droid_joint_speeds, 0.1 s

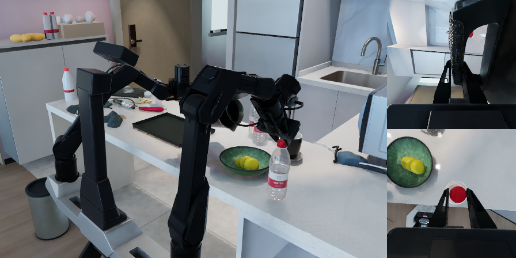R joints -10 95 -81 37 7 -9, 375 -368 216, 61 3 -80, 4 -100 -1, 30. L joints -32 127 -95 -34 17 85, 553 46 276, 96 -27 -3, -5 -9 -99, 17. Camera -481 -826 644, 66 65 -38, 70 -72 0

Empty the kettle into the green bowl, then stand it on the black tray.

[0.00, 0.00, 0.00, 0.00, 0.00, 0.00, 1.00, 0.24, -0.23, 0.51, -0.28, -0.10, -0.42, 1.00]
